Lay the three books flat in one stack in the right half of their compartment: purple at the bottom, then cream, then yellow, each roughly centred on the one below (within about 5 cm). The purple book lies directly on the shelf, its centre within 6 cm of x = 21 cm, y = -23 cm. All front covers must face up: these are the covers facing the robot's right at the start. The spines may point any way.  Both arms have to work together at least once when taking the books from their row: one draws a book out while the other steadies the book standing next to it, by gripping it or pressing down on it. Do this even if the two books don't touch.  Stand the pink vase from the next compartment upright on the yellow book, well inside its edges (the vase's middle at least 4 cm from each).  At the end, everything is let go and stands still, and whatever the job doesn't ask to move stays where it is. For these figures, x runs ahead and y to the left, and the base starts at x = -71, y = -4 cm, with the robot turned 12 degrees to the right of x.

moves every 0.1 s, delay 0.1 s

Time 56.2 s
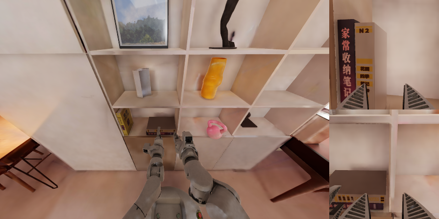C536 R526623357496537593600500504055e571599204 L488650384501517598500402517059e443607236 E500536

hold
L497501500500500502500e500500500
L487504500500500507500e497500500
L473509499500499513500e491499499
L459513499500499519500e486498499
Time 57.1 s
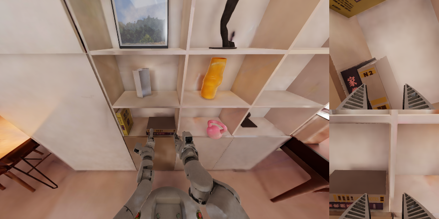C536 R526623356496537593600500504055e571599204 L470654384495515599536408516059e436606235 E500536

L431504496501500536500e474492498
L433500495501500536500e473491498
L437497495500500535500e474490498
L442494495500501534500e475490497
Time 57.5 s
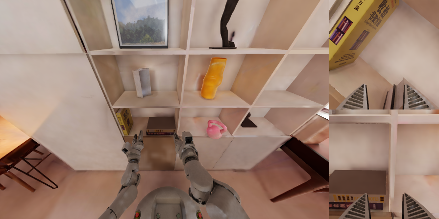C536 R526623356496537593600500504055e571599204 L441654382489509599580441514059e425603235 E500536

L448492495500501532500e476489498
L456492495500501529500e479490499
L463491496501502526500e482491500
L470493496501502521500e486492500
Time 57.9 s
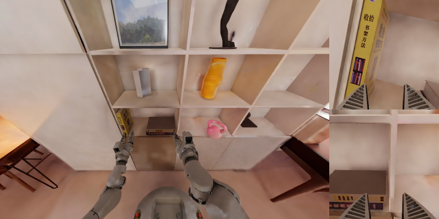C536 R526623356496537593600500504055e571599204 L424650381489503599598481512059e417599234 E500536

L476495497500501515500e489494500
L484497499500500509500e493496500
L492500499500499503500e497498500
L495500500
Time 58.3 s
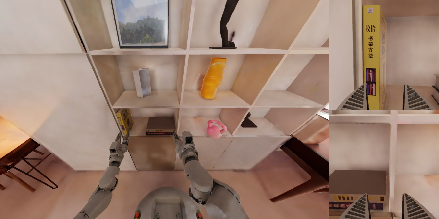C536 R526623356496537593600500504055e571599204 L417649380490501600600499510059e413597234 E500536

L498498501
L498499501
L498499501
L498499501
L498499501
L498499501
L498499501
L498499501
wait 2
